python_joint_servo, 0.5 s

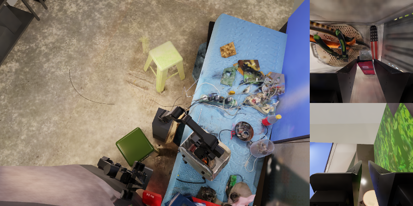R joints 0 4 51 -1 0 0, 46 -229 521, 69 0 73, 1 -100 -1, 13. L joints -19 103 88 -73 8 94, 317 96 126, 1 -14 -99, -92 39 -6, 32. Camera 72 -128 1578, -11 27 -96, 92 38 0
right.servo_j([0.009, 0.065, 0.888, -0.012, 0.009, 0.005])
right.gripper.move(0.013)
left.servo_j([-0.334, 1.796, 1.543, -1.267, 0.135, 1.642])
left.gripper.move(0.032)

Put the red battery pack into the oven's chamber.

right.gripper.move(0.015)
left.servo_j([-0.344, 1.912, 1.527, -1.217, 0.120, 1.643])
left.gripper.move(0.029)
